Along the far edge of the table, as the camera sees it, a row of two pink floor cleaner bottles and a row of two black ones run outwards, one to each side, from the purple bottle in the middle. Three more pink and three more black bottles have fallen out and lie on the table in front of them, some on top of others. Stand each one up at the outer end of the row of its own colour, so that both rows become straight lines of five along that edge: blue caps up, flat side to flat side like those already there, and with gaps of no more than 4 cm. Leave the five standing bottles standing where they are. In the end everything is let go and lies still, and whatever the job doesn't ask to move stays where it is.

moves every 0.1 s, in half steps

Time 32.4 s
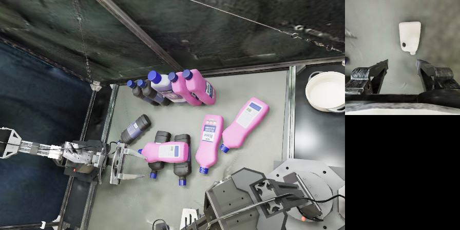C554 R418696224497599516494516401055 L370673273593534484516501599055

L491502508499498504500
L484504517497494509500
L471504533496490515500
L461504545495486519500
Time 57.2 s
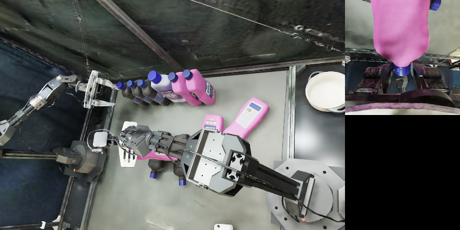C554 R355662287424566500500501400030 L346652339578558477455526414054

R523456502500502524490 L504494473513510508500
R521458503498502523490 L503496471516512510500
R518458501496502523490 L503496469516512510500
R519458503496502523490 L503498471516510510500
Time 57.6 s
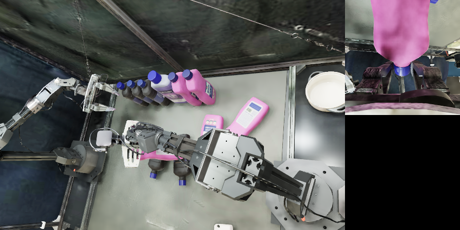C554 R358657286417556499503501400030 L346652333573564476448530420054

R523462502496500523490 L505498471515510508500
R524462500496500523490 L505500471516510510500
R525464502496500523490 L505502471514510510500
R525466502494500523490 L503502471514512510500
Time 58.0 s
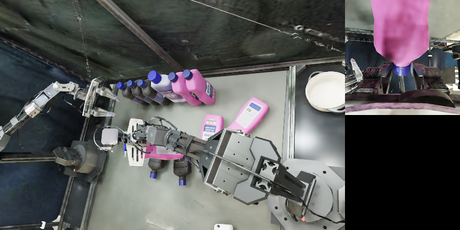C554 R361653286411545497505503400030 L347653327567570477440532427054

R528468499494500523490 L506504473516510510500
R531470501493500521490 L506504473516510510500
R532470499493500521490 L508502472515510508500
R532472497493498521490 L506504473513510508500
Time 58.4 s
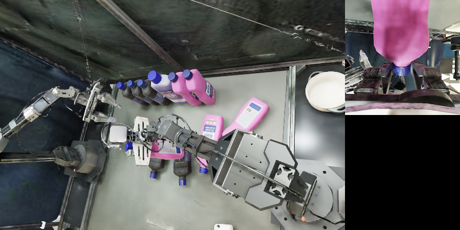C554 R366649286406534496506502400030 L348654322561576478434534434054

R530472499493500521490 L506504473514510510500
R531472501495500521490 L506506475514510510500
R533472505495502521490 L506504475515510508500
R533472505495502521490 L509500478515508508500
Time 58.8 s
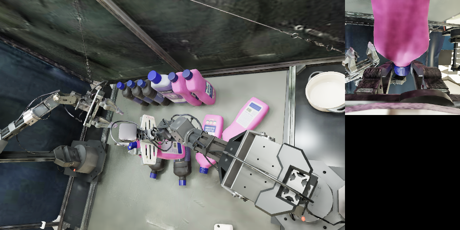C554 R371647286403524495505502400030 L348656316555581479427534440054

R533474505495502521490 L509502478515508508500
R532474507495502519490 L509504478515508508500
R530472511495504519490 L509500482515508506500
R531470513497504517490 L510500484515508506500
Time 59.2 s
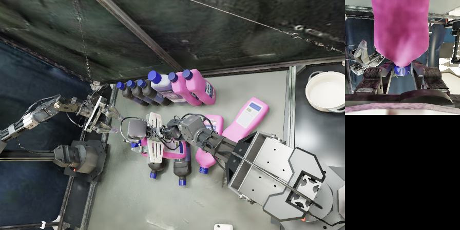C554 R376644287401516497504501400030 L348659311548586482422533447054

R532470511499504516490 L510500484513508504500
R532472511499502516490 L512498484513508504500
R532472511497502517490 L512500484513508506500
R533476513498502514490 L514502484513508506500
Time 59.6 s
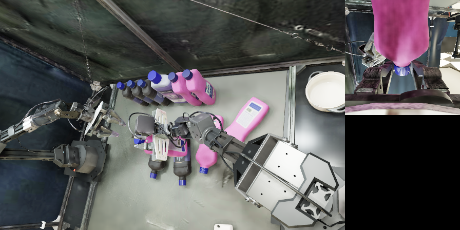C554 R381641289400509498502501400030 L349660307544589485418533453054

R533476515498504514490 L512504486513508506500
R531478515498504514490 L512506486513506506500
R533480517498504512490 L512506486513506506500
R533480517498504512490 L514506486513508506500
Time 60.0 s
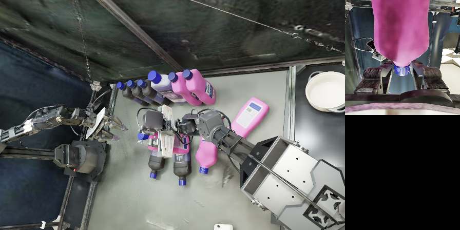C554 R386639292400504500500501400030 L349662303539592489414531459054

R533480517498502512490 L514504486513508504500
R531484515498502512490 L514504486513508504500
R531484515500502510490 L514506486513508504500
R533484517500502510490 L514506488513508504500
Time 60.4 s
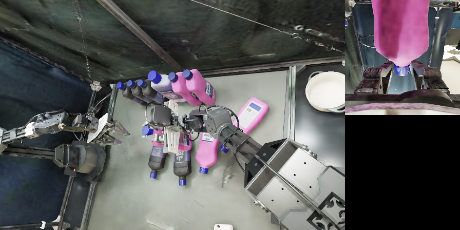C554 R391638295400500502498501400030 L350664299534594492411530465054

R533484517500502510490 L514506488513508504500
R533486517498502511490 L514508488513508506500
R531488515497502509490 L514506486513508504500
R531488517497502509490 L514506486513508504500
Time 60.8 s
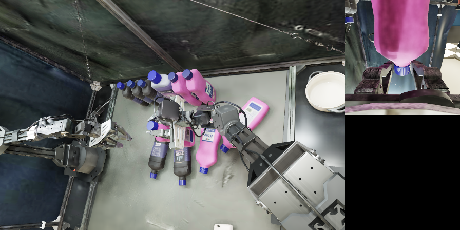C554 R397637298400497503497501400030 L351666296530595497408528471054

R531488517499502508490 L514506488511506504500
R531490519499504506490 L512508488511506504500
R531490519497504507490 L514508488511508504500
R531490519497502507490 L514508488513508504500
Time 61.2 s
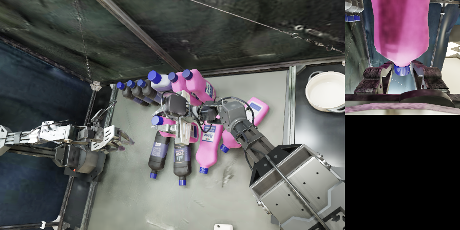C554 R401636301400495505495502400030 L352668293526597500406525476054

R531490519497502507490 L512508488513508504500
R532490521497502507490 L514508486511508502500
R531490519497502507490 L514506486511508502500
R530494520497502507490 L514508488511508502500
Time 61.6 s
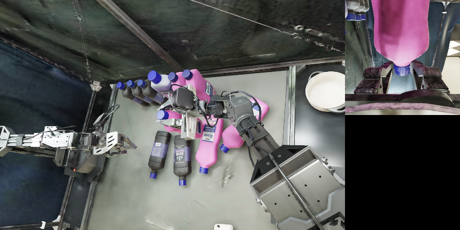C554 R406635304400494506494502400030 L352671290523597504404523482054

R530494521497502505490 L514508488511508502500
R530494521497502505490 L514508488511508502500
R530494521497502505490 L514508488511508502500
R530494523497504505490 L514508486511506502500
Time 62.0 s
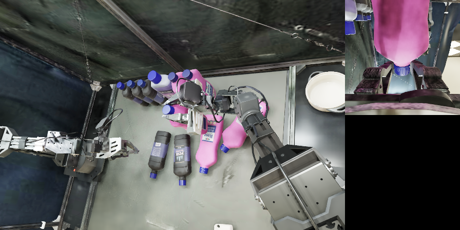C554 R411636308400494508492501400030 L353673287520598508403521488054

R529492526497504507490 L514508486511506502500
R528492524499502506490 L512508486511508502500
R529494526499502506490 L514508488511508502500
R527496530497502505490 L514508488511508502500
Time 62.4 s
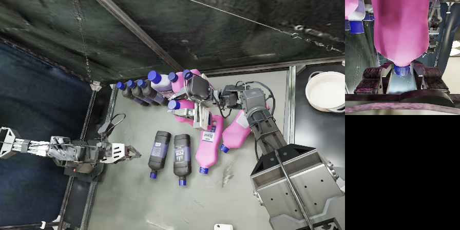C554 R416636311401494509491502400030 L353676284517598512402518493054

R526496532497502505490 L514510488509508503500
R526496532497502505490 L514510488508508501500
R526496532497502505490 L514508488508508501500
R525496530497502507490 L514508486511508502500
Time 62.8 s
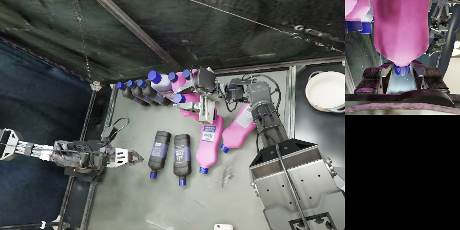C554 R420636315401494510489501401030 L354679281515598515401515498054

R525498530499502506490 L514508486511506502500
R526498532497504505490 L514508486510506500500
R526500532499504504490 L514508486508508501500
R524502535497502507490 L514508488508508501500
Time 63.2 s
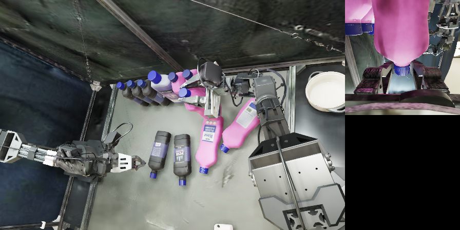C554 R424637319401494512488501401030 L355682278512597519401512503054

R522504535499502506490 L514508486508508501500
R522504535 L514508486508508501500
R522504535 L514508486508508501500
R522504535 L514508486510508500500
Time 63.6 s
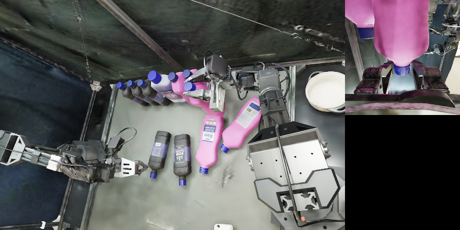C554 R427639324401494513487501401030 L355685275511597522401509508054

R522504533499502504490 L514508488510508500500
R522504533 L516508485508508501500
R520506533499502506490 L516508485508508501500
R516510534499502506490 L514508486508508501500
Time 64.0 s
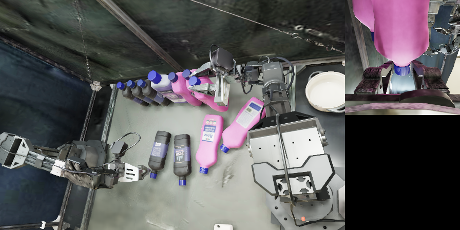C554 R430641329401494513487500401030 L356687272509596526401506513054

R513510532501502506490 L514506486508508499500
R513510528499502506490 L512504488506506499500
R513510528499502506490 L513504490506506499500
R512508526 L513504490506504499500
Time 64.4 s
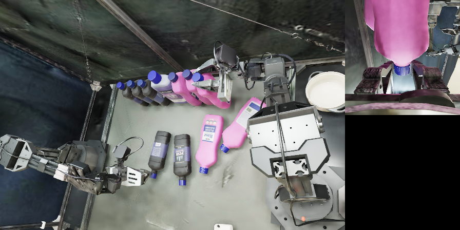C554 R432644333401494514486500401030 L356690270508596528401503517054

R510506523 L513502490506506497500
R509504521 L513502490506506497500
R509504521 L513500492504504497500
R509502519 L513498494
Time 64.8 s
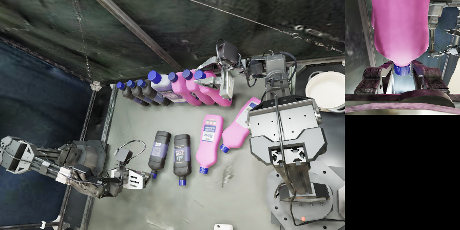C554 R432646335401494514486500401030 L356691269508595530402502519054

R509500517 L513498496504504497500
R511500516501504506490 L512498496506504497500
R508498515 L511496494504504497500
R508498515 L511496494
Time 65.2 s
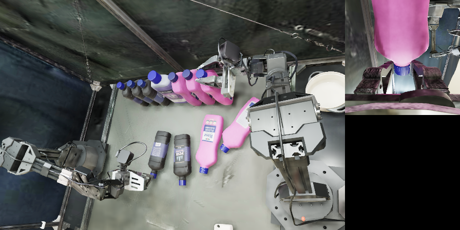C554 R433647337401494514486500401030 L357692268507595531402501521054

R507500515 L512496496504502497500
R509498517499502506490 L512496496
R509498517499502506490 L511496494504504497500
R508498515501502506490 L513496494
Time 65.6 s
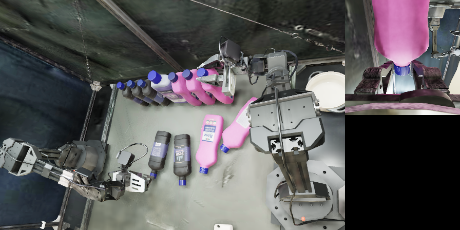C554 R434648339401494515485500401030 L357693267507595532402500522054

R507500515 L512496496
R506500513 L512496496504504497500
R506500513499502506490 L512496496504504497500
R508498513499502506490 L512496496504504497500
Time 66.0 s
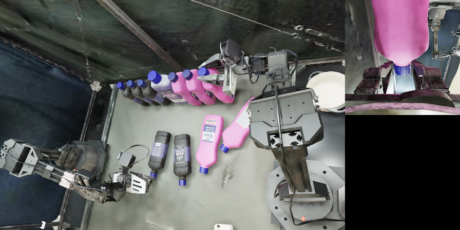C554 R434650340401494515485500401030 L357694266506594532403499523054

R506496511501502506490 L512494498
R506494509501502506490 L512494498
R505494507501500506490 L512492498
R505492507501500506490 L510490498
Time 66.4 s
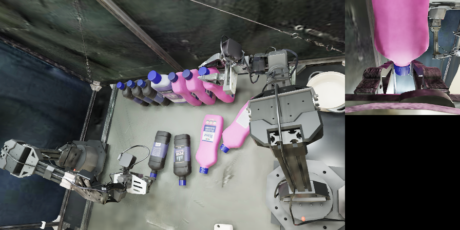C554 R434650340401494515485500401030 L357694266506594533403499523054

R505492505501502506490 L510492498
R505492505499502506490 L510492500
R505494505 L508492499
R505496503 L506494499
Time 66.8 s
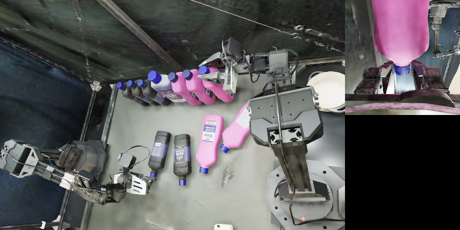C554 R434650341402492516484500401030 L358694266508594533403499524054

L504496499
hold
hold
hold
R498502498501502504490 L500508502
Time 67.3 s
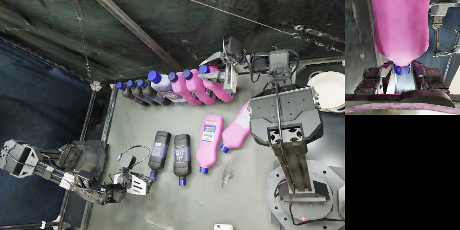C554 R435649341402491516484500401030 L358693266508594533403500524054

R495504497501504508490 L501514506
R495504495501504506490 L499518506
R494508491499502504490 L495522509
R492510489 L494526511
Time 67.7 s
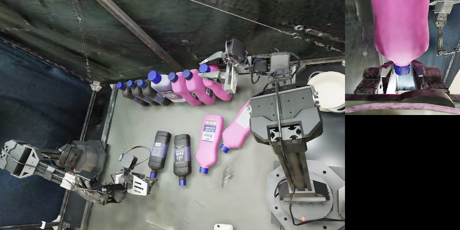C554 R435649342403488519481501402030 L359695266510594533403501525054

R492510487499500504490 L494526513
R492512487 L494524513
R492512489 L494520515
R490510489496498503490 L492522515
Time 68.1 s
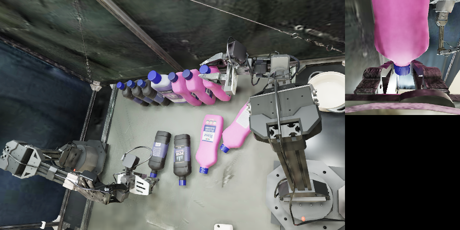C554 R435650342403486520480501402030 L360697266510594533403502526054

R492510487 L494520513
R492510487 L494520513
R492512487 L492520515
R492510489498500500490 L492518513
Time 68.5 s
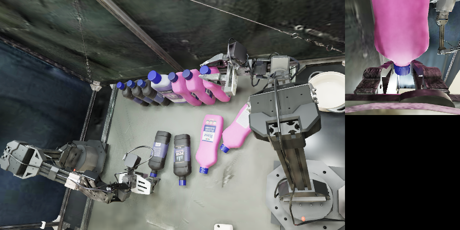C554 R435651342403485521479500402030 L360699267510594533403502526054

R492510489 L492520513
R492512489 L492520513
R492512489 L492522513
R492512487 L492520515
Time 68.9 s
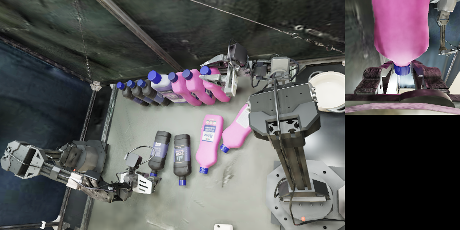C554 R435651342403485521478501402030 L360701267510594533403502526054

R492512489 L492520515
R492512487 L492520513
R492510487 L492516513
R492506489 L492514511
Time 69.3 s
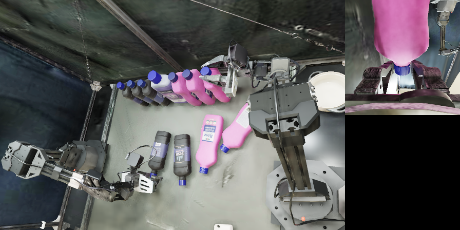C554 R435652342404485521478500402030 L360702268510594533403502526054

R492506489 L492512511
R492506487 L492510511
R492508489 L492508511
R494504491 L491510510
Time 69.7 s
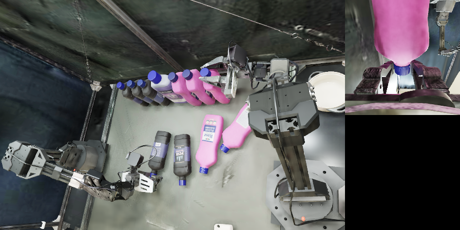C554 R434653341403485521479500402030 L360703268510594533403501525054

R497504494 L493508507
R499502496 L497504505
hold
hold
hold
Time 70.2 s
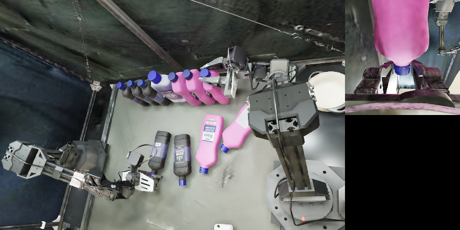C554 R434653341403485521479500402030 L359703269509594533403500525054

R500500498500498500526 L498500500500500500460
R500500498500500500526 L498500500500500500460
R500502498500500500521 L500500500500500500460
L502500500500500498474
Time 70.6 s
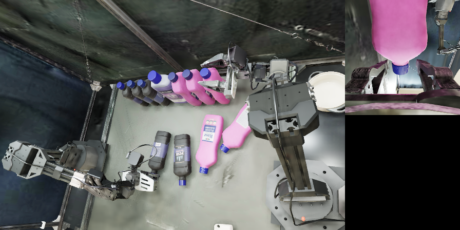C554 R434652340403484520480500402054 L359704269509594533403500525026

L500500500500500500474
R500504502 L500500500500500500474
hold
R502498500502500498500 L500488500492500501490
R502494500503500495500 L500476498484500503490
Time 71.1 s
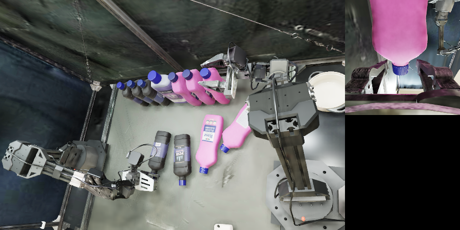C554 R434653340403485520480500402054 L359703269508595532403499525026

R502490502 L500466500479498506490
R504486501505498495500 L504456499476498504490
R506484501507498495500 L506454499476496502490
R506482501507500493500 L510452498476496500490
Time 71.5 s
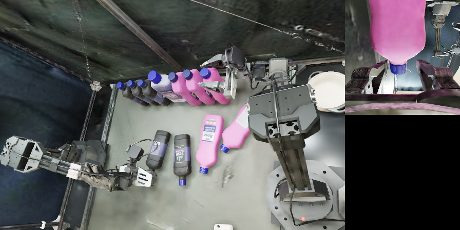C554 R433652339402488518481503402054 L358699270502598520403497525026

R507478505509500492500 L510450498478496500490
R507478503509500492500 L512448496476498500490
R507478503511500490500 L512448498476498500490
R508478501511500490500 L514446498476498500490
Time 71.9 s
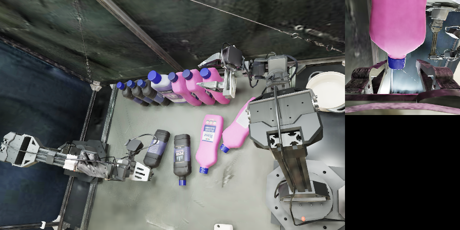C554 R433650338402492516483509402054 L358694270499600507403497524026

R508480501511500490500 L512448498476498500490
R508480499512498488500 L513446496475498498490
R505482495512498486500 L514446498475498498490
R505482491512498486500 L512446498474498500490
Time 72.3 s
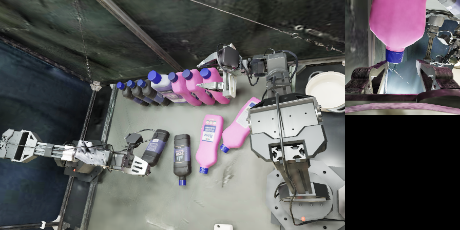C554 R434648336401499514486516402054 L358688271495600493403497523026

R505484491512498486500 L514446498474498500490
R502488489512498486500 L514446500473496498490
R502490486512496484500 L514446500473496498490
R501490484514496484500 L514446500473498498490
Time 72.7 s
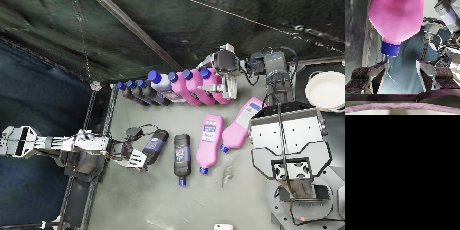C554 R434647333401507512490525404054 L358683273492597479402496522026

R498494478511496482500 L514446502474498500490
R496498476511494482500 L516446501471498499490
R494500473511494482500 L516448501472498501490
R493504471511494480500 L517454505472496501490
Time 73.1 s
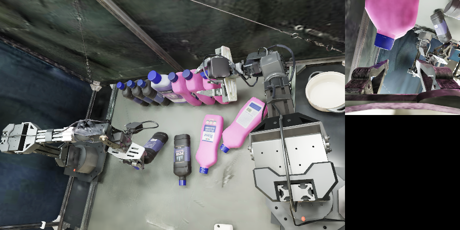C554 R433647329402518509497533406054 L359676274489593464402497520026

R493506469511494480500 L517456507472496501490
R493506469511492478500 L518458509472496501490
R493508469511494478500 L515460508472496501490
R493510471511494480500 L517462507471496499490
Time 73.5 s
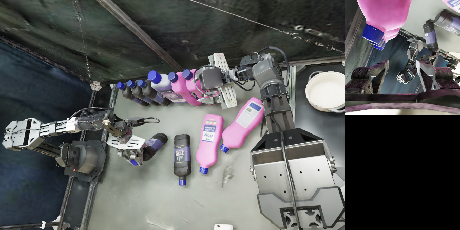C554 R432648323405530507507541409054 L360671276488585449402496518026

R491510471509494480500 L517462505471494499490
R493512471509494480500 L515466506473494498490
R491512471509494480500 L513466506473496498490
R491512471509494480500 L513468508473496498490
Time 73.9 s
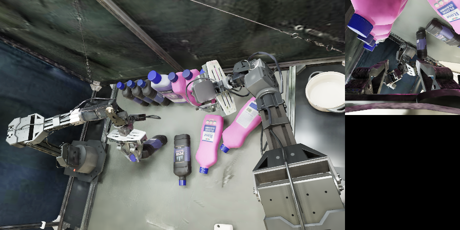C554 R431650318409541505517547413054 L361667279488577437401497514026

R492514473509494480500 L513468508473494498490
R492516473507494481500 L512470510473494498490
R492516475507496481500 L512470510473494498490
R492516475507496481500 L506468511475492498490
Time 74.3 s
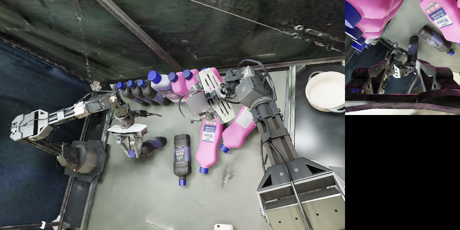C554 R430652312414552504526550417054 L362664282490567427401497510026

R490518473509494480500 L498466512479490497490
R490518473509494480500 L494464513479490495490
R490518475507496481500 L492462515479488495490
R490518477507496481500 L489462520481486495490
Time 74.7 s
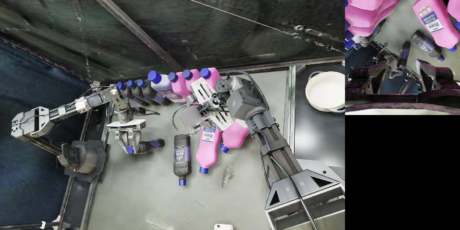C554 R428655307421561504536551422054 L361662285495558419400495503026

R491520479507496481500 L485462519483486493490
R491520479507496481500 L485460519485486492490
R491518479507496481500 L485458519487486492490
R493518481507496483500 L485460519486484490490
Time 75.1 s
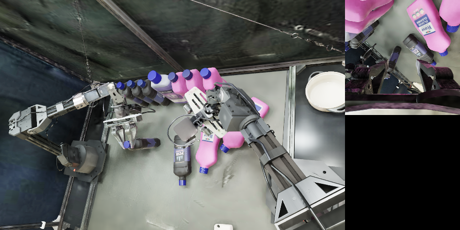C554 R427658302429570504545550426054 L357661289501552415400494495026

R491520483507496483500 L483462517486484490490
R491520483508496485500 L483464519488484490490
R491518483506496485500 L485464519490484489490
R491518483506498485500 L485464521490482489490
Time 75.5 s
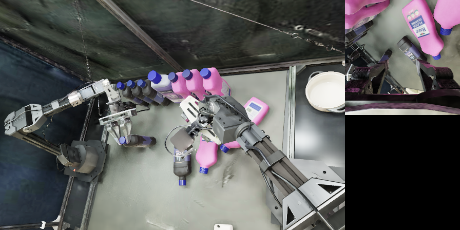C554 R426661298436577505553549431054 L353659293510547412401495486026

R492518485506498485500 L485466521490482489490
R492518485508496485500 L485468523492482489490
R492518487508496485500 L487470520492482489490
R490518485506496487500 L485472521492482489490
